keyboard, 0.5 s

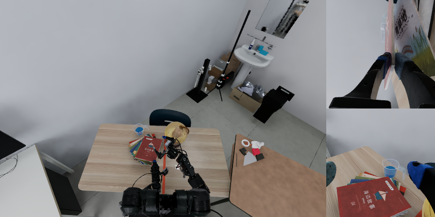R -4 920 423, -77 5 64, 64 -2 77, 93. L -36 1119 357, -11 20 97, 1 98 -20, 4. Camera 1253, 2 79 62, 100 -3 0

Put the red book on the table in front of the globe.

L> x4
